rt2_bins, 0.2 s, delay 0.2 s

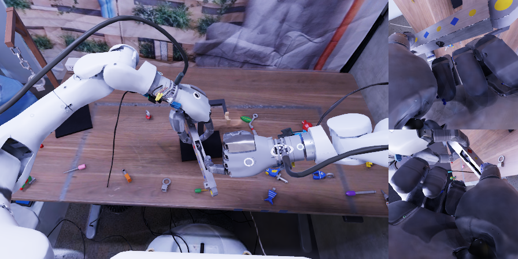R 350 -34 320, 61 45 -65, 32 -89 -31, 41, tips -52 -139 241, -50 -191 241, -19 -135 143, 4 -133 146, 21 -137 140. L 417 31 282, -4 8 -100, 44 -89 -9, 18, tips -77 153 214, -79 181 216, -35 141 113, -14 141 109, 7 145 107. Camera 30 10 881, 58 4 -81, 6 -100 0

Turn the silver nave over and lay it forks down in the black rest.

0 131 132 125 124 124 131 147 128 128 128 128 128 128 128 128 128 128 128 128 128 128 128 128 128 128 128 128 128 255 128 128 128 128 128 128 128 128 128 128 128 128 128 128 128
